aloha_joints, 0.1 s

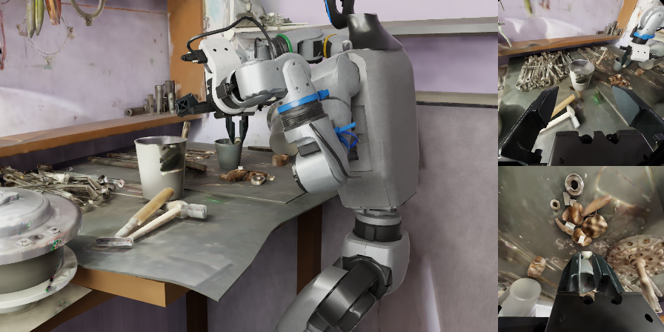R joints -108 -35 91 13 19 8 76, 300 -29 86, 0 -1 -100, 64 77 -1, 16. L joints 15 44 91 -45 -38 82 -77, 166 269 191, 88 -39 -27, -39 -92 7, 82. Camera -367 951 272, 53 -82 -21, -84 -54 -1
[0.267, 0.775, 1.595, -0.792, -0.663, 1.424, -1.349, 1.00, -1.885, -0.608, 1.591, 0.233, 0.324, 0.148, 1.334, 0.19]

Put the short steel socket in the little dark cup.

[0.267, 0.775, 1.595, -0.792, -0.663, 1.424, -1.349, 1.00, -1.922, -0.654, 1.570, 0.231, 0.375, 0.229, 1.382, 0.11]
